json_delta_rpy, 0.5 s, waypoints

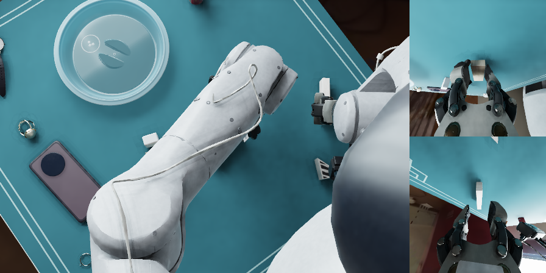R 223 -221 66, 21 -16 -96, 60 80 0, 42. L 306 -45 28, -6 19 -98, -94 -34 -1, 30. Camera 197 97 1015, 13 -10 -99, -59 -81 0

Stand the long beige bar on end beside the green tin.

{"right": {"position": {"x": 0.5, "y": -0.6, "z": -0.3}, "rotation": {"roll": 0.2, "pitch": 0.5, "yaw": -0.5}, "grip": 0.34}, "left": {"position": {"x": -15.3, "y": 66.0, "z": 40.1}, "rotation": {"roll": -29.4, "pitch": -9.9, "yaw": 19.5}, "grip": 0.00}}
